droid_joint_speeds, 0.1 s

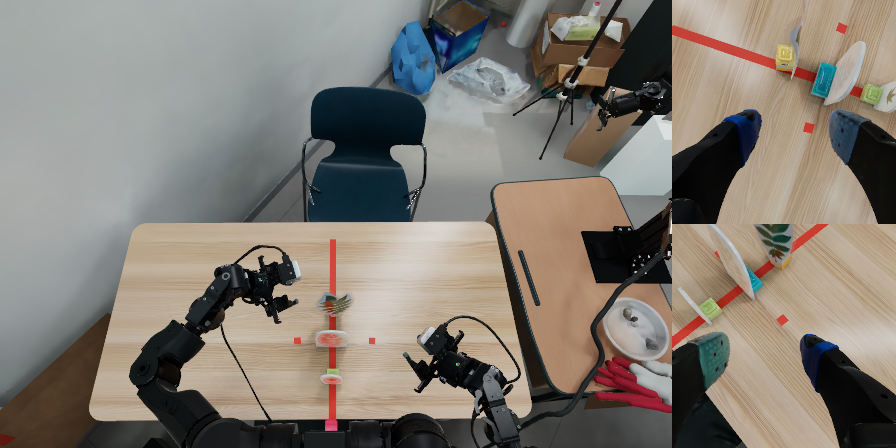R joints -57 60 40 120 58 38 -27, 217 -203 255, 51 56 -65, 73 -69 -1, 45. L joints -69 -47 70 85 -76 -38 58, 349 78 267, 17 -57 -81, -96 -29 1, 45. Camera 1 -19 1253, 48 -1 -88, -2 -100 0

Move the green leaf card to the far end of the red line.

[0.00, 0.00, 0.00, 0.00, 0.00, 0.00, 0.00, 0.50, 0.06, -0.17, -0.05, 0.07, -0.01, 0.02, -0.09, 0.50]
